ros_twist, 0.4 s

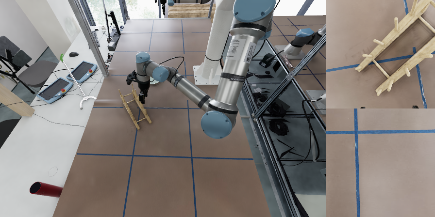R 428 -888 192, -5 -4 -100, -1 -100 4, 88. L 530 482 228, 10 13 -99, -17 -98 -14, 68. Camera 360 1110 1013, 4 -57 -82, -100 -3 -3

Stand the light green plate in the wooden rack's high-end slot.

right_twist: {linear: {x: 0.000, y: 0.000, z: 0.000}, angular: {x: 0.00, y: 0.00, z: 0.00}}
right_gripper: {position: 0.088}
left_twist: {linear: {x: -0.004, y: -0.056, z: -0.009}, angular: {x: 0.03, y: 0.00, z: 0.00}}
left_gripper: {position: 0.063}
